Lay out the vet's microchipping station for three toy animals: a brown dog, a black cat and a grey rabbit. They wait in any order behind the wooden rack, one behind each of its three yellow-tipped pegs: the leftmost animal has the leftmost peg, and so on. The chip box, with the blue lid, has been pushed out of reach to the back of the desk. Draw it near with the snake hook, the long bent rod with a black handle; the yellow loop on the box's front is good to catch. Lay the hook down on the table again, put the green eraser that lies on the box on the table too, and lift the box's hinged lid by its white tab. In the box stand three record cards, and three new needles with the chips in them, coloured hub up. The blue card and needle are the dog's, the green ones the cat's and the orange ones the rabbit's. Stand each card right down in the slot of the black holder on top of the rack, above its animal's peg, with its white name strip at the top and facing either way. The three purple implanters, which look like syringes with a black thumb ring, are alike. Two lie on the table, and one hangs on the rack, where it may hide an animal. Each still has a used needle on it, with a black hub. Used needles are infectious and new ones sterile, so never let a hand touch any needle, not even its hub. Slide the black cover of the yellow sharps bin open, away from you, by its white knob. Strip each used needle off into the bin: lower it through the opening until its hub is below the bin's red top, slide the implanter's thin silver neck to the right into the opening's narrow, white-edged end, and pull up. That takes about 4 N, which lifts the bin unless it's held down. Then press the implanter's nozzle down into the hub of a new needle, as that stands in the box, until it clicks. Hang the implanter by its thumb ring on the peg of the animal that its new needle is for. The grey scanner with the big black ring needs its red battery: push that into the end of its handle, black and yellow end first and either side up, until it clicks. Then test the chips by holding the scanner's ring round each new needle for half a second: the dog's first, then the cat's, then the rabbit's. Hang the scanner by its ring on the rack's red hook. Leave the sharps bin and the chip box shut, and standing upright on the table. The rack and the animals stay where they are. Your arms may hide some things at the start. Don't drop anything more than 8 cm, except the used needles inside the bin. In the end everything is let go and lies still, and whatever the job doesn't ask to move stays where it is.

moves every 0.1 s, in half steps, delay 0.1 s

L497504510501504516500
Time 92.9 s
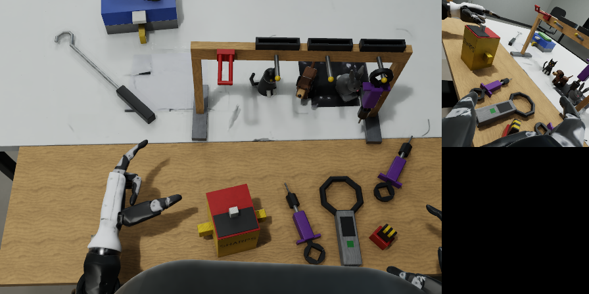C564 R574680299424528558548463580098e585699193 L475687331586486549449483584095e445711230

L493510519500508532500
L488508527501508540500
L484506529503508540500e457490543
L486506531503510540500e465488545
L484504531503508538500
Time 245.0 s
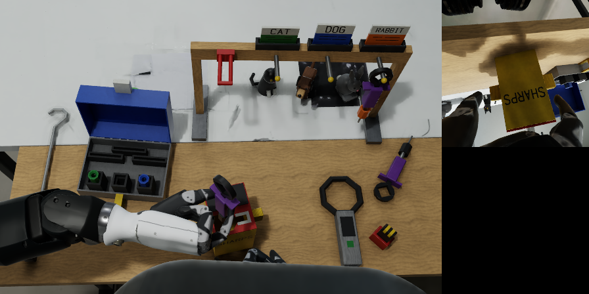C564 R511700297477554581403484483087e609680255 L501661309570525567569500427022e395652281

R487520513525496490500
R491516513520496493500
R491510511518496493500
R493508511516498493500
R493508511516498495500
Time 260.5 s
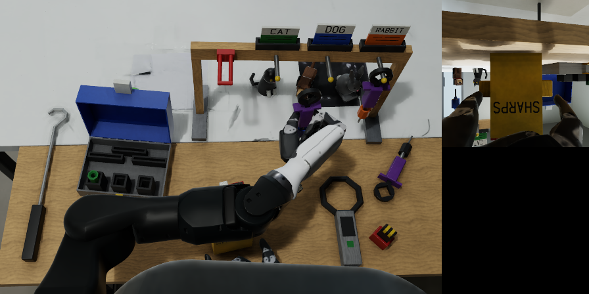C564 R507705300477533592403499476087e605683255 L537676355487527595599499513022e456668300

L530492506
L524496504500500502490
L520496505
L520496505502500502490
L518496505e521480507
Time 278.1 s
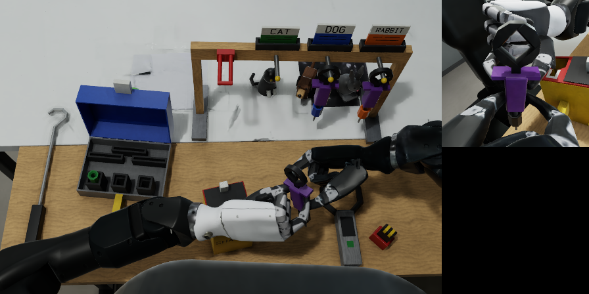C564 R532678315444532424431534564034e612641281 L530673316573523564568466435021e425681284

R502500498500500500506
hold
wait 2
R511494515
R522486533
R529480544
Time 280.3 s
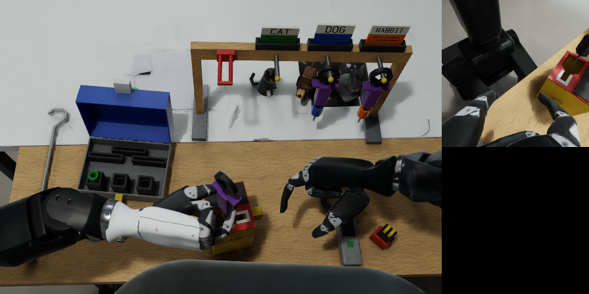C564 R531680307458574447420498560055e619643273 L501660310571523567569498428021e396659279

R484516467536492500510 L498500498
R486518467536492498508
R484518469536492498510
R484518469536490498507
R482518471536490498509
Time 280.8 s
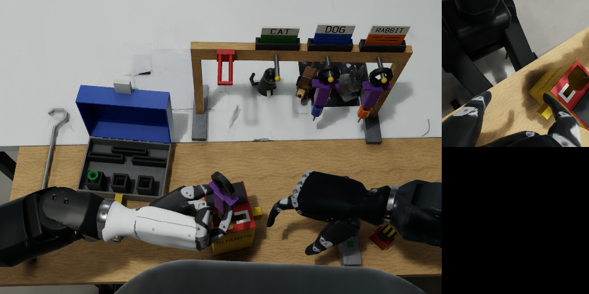C564 R527684300463589472415480549065e621648268 L501659310571523567569498428021e396658279

R482518473538492497508
R484518475538492495510
R484518475536492496508
R483518479536492496509
R481518479536494496507e493540486
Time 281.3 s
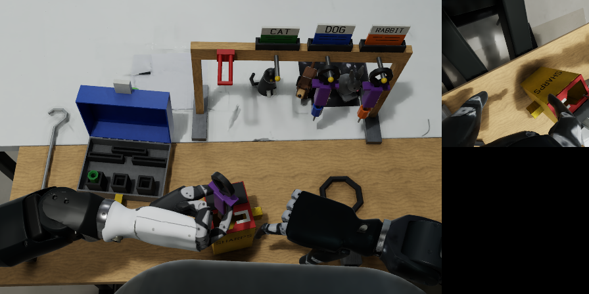C564 R524687297468595503411469534076e621653265 L501660310571523567569498427021e396658279

R481518481534494496509e489544485
R481520483534492496508
R481520489536494496508
R481520489536494494506
R481522491534494492505
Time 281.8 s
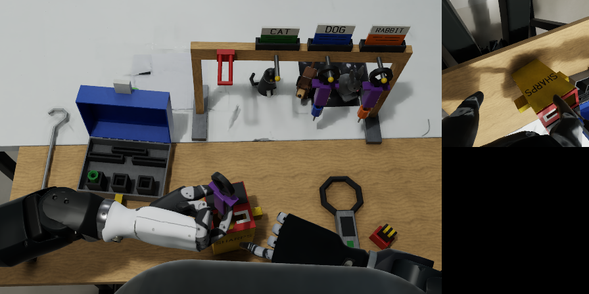C564 R519691295472590534408465517085e618661263 L501660310571523567569498427021e396658279

R484524495534494492500
R482524499536494492500
R482524499536494492500
R482524499534492492500e479542485
R482526501533492490500e479540483
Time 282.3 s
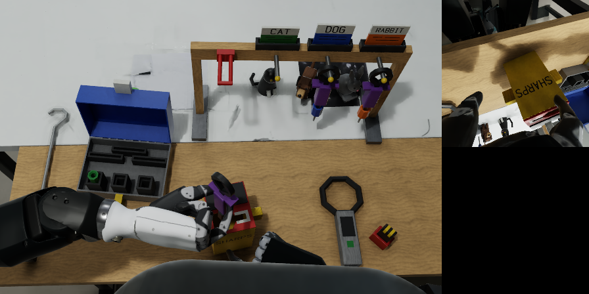C564 R515695295476576560405470499086e614669262 L501660310571523567569498427021e396658279

R482526505533494488500
R480524507533494490500
R480526507535492488500
R481528509535492486500
R481524509531492488500
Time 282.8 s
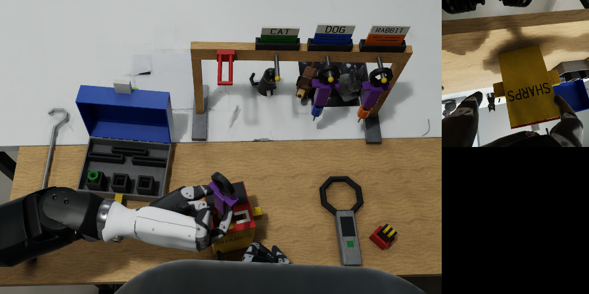C564 R511700299479555581402484486086e610675260 L501660310571523567569498427021e396658279

R483520509525494490500
R487518509521494491500
R492512503512496493500
R494512502510496495500
R492510507514496495500
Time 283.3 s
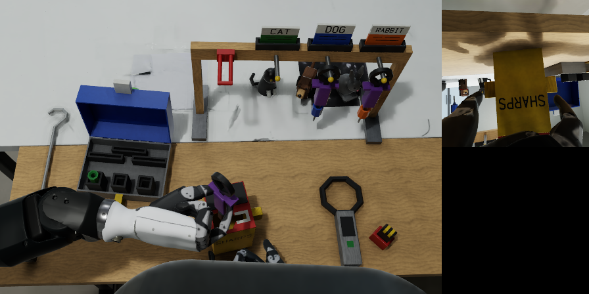C564 R509703301479542588402493480086e606678261 L501660310571523567569498427021e396658279

R491512509516496493500
R488510507516496493500
R490508505512496495500
R494504502506498498500
hold
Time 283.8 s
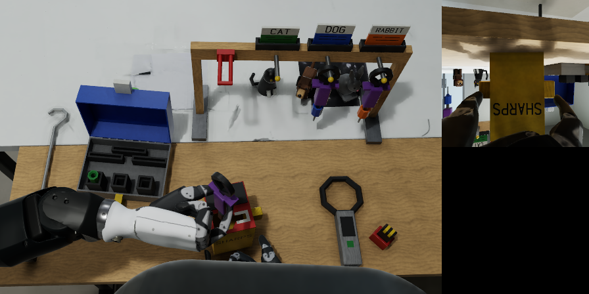C564 R507705302478534592403500477086e605679262 L501660310571523567569498427021e396658279

hold
hold
hold
R497504512
R495508520
R496508522
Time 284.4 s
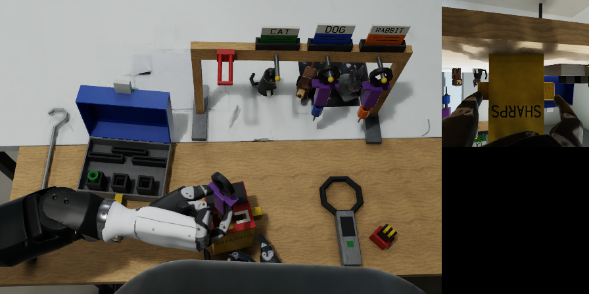C564 R507706304478533592403501477087e604679262 L501660310571523567569498427021e396658279

R495504518
R497502514
R497500514
R495502514
R495502516
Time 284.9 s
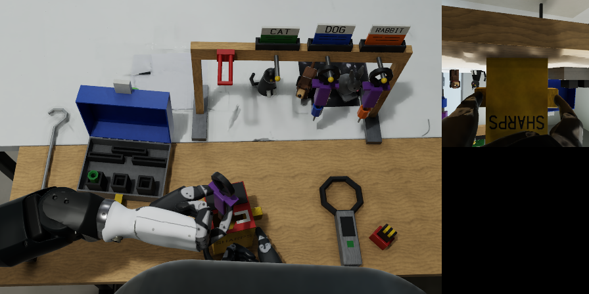C564 R506707307478533592403501477087e602679264 L501660310571523567569498427021e396658279

R495502514
R499500508500502502460
R498498504500502502460
R500498502500502502460
R500498500500500502460
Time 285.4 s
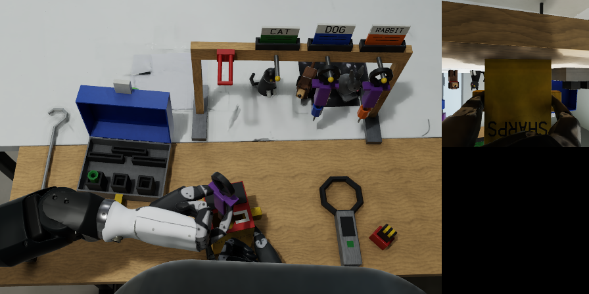C564 R505708309478533592403501477072e601679265 L501660310571523567569498427021e396658279

R500496500500500502460
R500498500500502500460
hold
hold
hold
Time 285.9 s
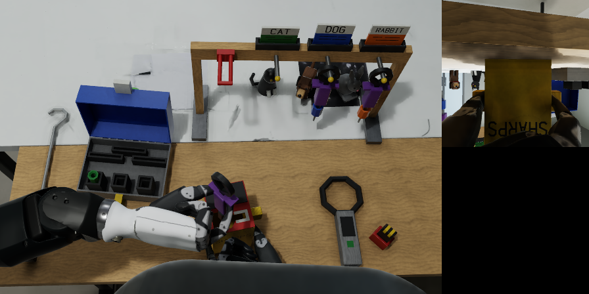C564 R505708309479533592403501478072e601679265 L501660310571523567569498427021e396658279

hold
L498508504504500506490
L495516508509502509490
L496542506509502507490
L498562504
L500570500
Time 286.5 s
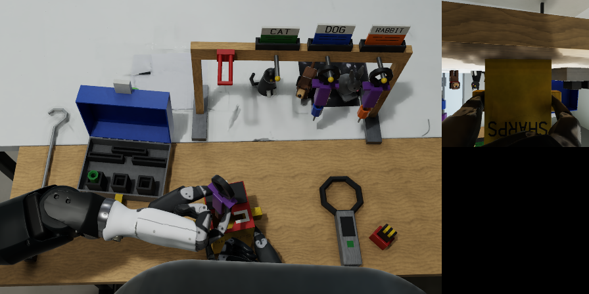C564 R505708309479533592403501478072e601680265 L500665311571523567568506427021e396659279

L502570496
L502558498
L502548498
L512528501
L522512504
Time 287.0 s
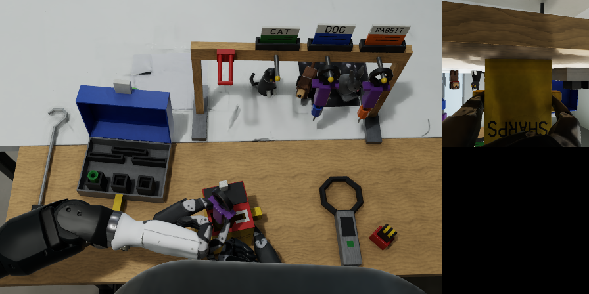C564 R505708309479533592403501478072e601680265 L501677311570524567568505427021e398666277

L530502506
L532500506
L533498508
L533498508
L522486504
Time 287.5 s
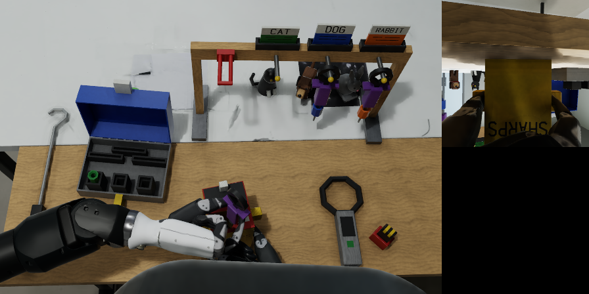C564 R505708309479533592403501478072e601680265 L507678312571524566568504426021e402668279

L510474501
L502464502
L500458504
L500446504
R502506500 L500432504
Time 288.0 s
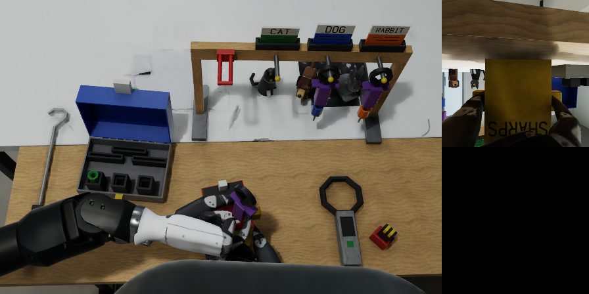C564 R505707309479533592403500478072e601680265 L509672312571525566568503426021e403666282

L500454504
L498482504
L498498504
hold
hold
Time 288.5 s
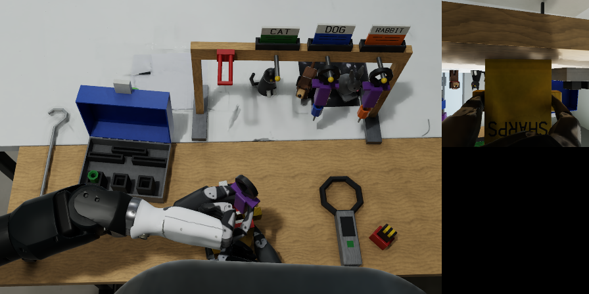C564 R505708309479533592403501478072e601680265 L509666312571524566567504426021e402662283

R500498500500500500525 L471498512500488498490
R500498500500500500525 L443498522500476498490
R500498500500498502520 L429502523498474500490
R506494478500500500505 L425508519498474500490
R513486455 L421508521500472500490
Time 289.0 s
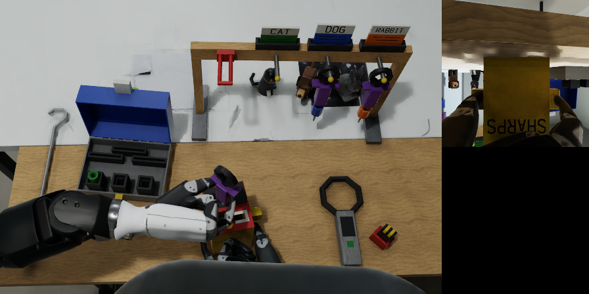C564 R505706308479532592403500478086e602680264 L498665317560523576578504437021e396661277

R516486445 L425510519500472502490
R513498463 L425514521498472502490
R507504485 L425514521500472500490
R504504498 L427514519500472500490
R504504500 L427518517498472502490
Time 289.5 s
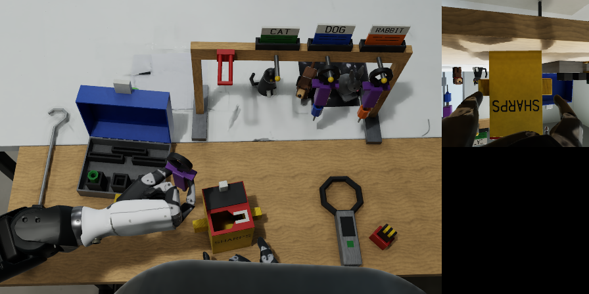C564 R506704301478533592403499477086e604680261 L482666322541522588590503457021e387658267

R504504500 L425520519498472502490
R502504500 L429520519498474502490
L427524519498472502490
L425524521500472500490
L429524521500474500490
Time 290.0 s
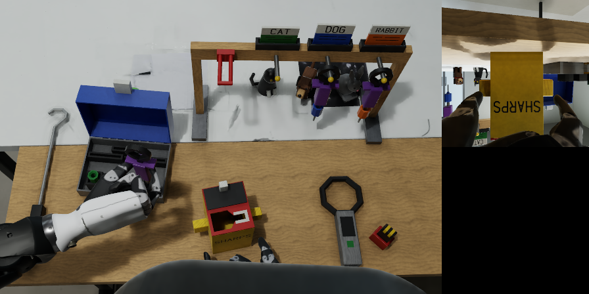C564 R507704301479533592403500477086e605680261 L466669327521522595597503478021e381656258

L429528521498472502490
L429530521498472502490
L433528519498474500490
L439530518498476500490e498522468
L447528516500478500490e502526472
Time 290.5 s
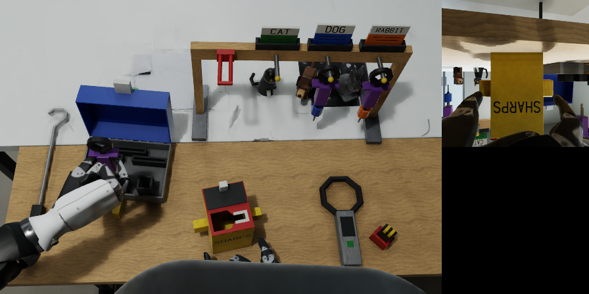C564 R507705301479533592403500477086e605680261 L450673333500522598600503500021e379657251

L457532511498480500490
L466532506496486500490
L478516506498492498490
L484516505500494498490
L490518503500494500490e507526487
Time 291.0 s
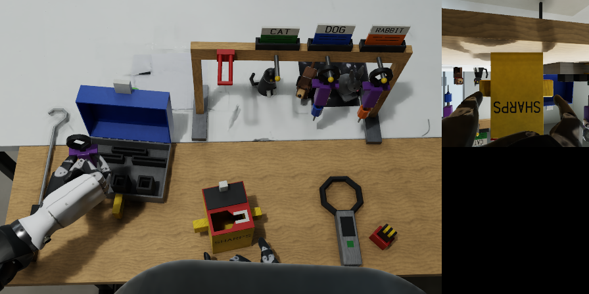C564 R507705301479533592403500477086e605680261 L443678335489524597599503510021e379660248

L490520503e509528487
L494522500498496498490
L494524498
L494520500500496500490
L492518501
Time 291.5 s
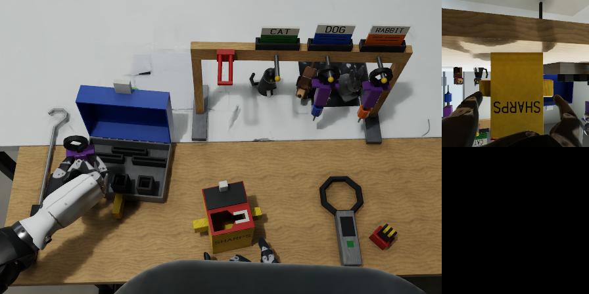C564 R507705301479533592403500477086e605680261 L441682336486524596599504514021e381664246

L496510500
L498506500
Le504512494
Le504510494
L500506496
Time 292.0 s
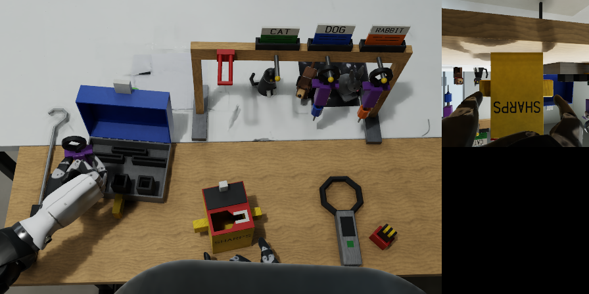C564 R507705301479533592403500477086e605680261 L440682337485523596599503515021e381665246

L502506496
hold
hold
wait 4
L500506500
L502512498
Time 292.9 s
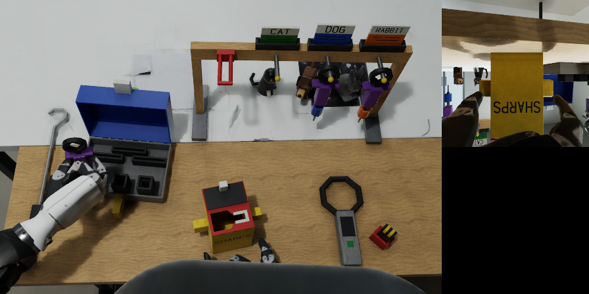C564 R507705301479533592403500477086e605680261 L440683336485523596599503515021e382666245

L502514498
L502516498
L502516498
L500516498e509520489
L502516496e511522487
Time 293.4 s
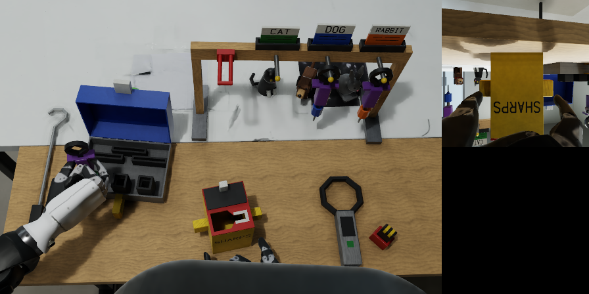C564 R507705301479533592403500477086e605680261 L440686336485523596599504514021e383668244

L500518496
L502520496
L500518498
L500518496
L500520496
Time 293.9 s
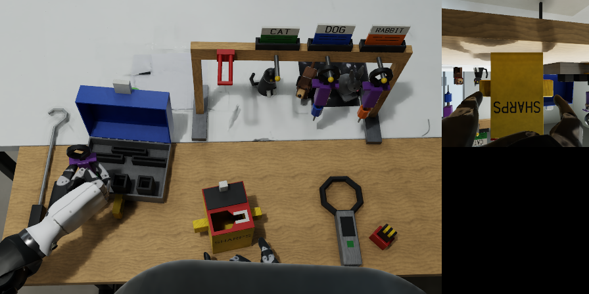C564 R507705301479533592403500477086e605680261 L440689336485522596599503515021e384672243

L500522496e511522487
L502520494e513522485
L501522492
L502520494
L502520494
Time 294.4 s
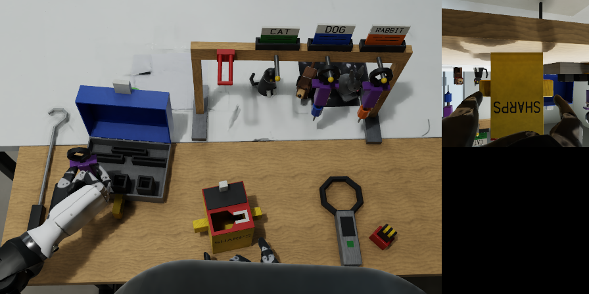C564 R507705301479533592403500477087e605680261 L440690336485521597599502515021e386674241

L502520494
L502518494
L502520494
L502520494
L502518494
L502518494
L500500502
L499484508
L499462508
L499442508
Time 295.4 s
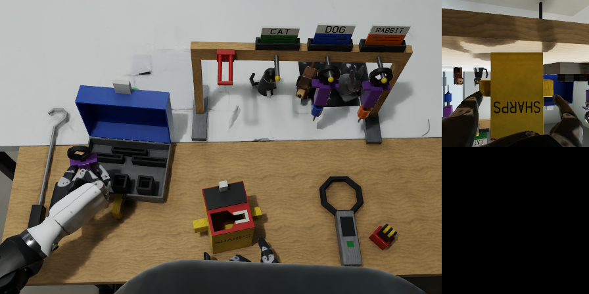C564 R507705301479533592403500477087e605680261 L440690336485525596599503515021e385672242

L498420506
L500402506506500500490
L524410506506504500490
L549424509506506500490
L569448513506510498490
